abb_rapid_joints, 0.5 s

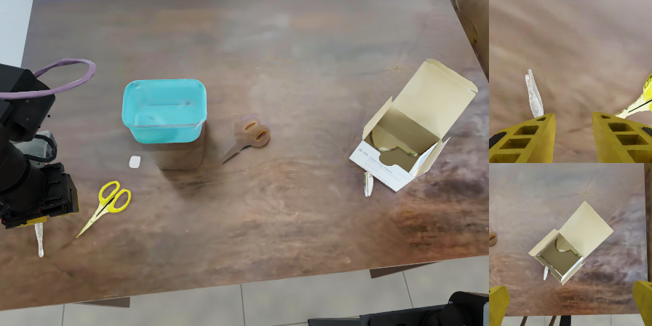R joints -12 78 97 -83 -6 -10, 280 -351 299, 45 1 -89, 0 -100 -1, 94. L joints -18 93 53 -54 0 -29, 233 234 34, -6 1 -100, 19 -98 -2, 29. Camera 62 -3 547, 40 -10 -91, -12 -99 6
T_ROB_R: MoveAbsJ [-11.6,78.0,97.1,-82.9,-5.9,-10.5], vmax, fine, tool0;
T_ROB_R: g_MoveTo 94.4;
T_ROB_L: MoveAbsJ [-18.0,92.7,53.4,-54.2,0.2,-28.8], vmax, fine, tool0;
T_ROB_L: g_MoveTo 28.8;

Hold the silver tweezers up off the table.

T_ROB_L: MoveAbsJ [-13.7,78.9,43.1,-55.2,0.2,-24.7], vmax, fine, tool0;
T_ROB_L: g_MoveTo 27.9;
